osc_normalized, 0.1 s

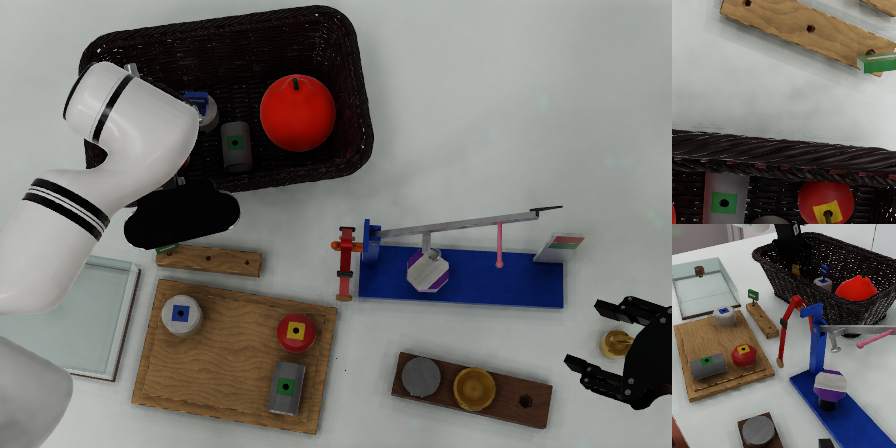R 249 -188 172, 39 66 -64, 86 -52 0, 51. L 477 225 71, 33 9 -94, -26 97 0, 23. Camera 93 41 1025, 29 0 -96, 1 -100 0

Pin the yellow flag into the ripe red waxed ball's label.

[0.000, 0.000, 0.000, 0.000, 0.000, 0.000, -0.66, -0.002, -0.001, -0.003, 0.000, 0.000, 0.000, 1.00]
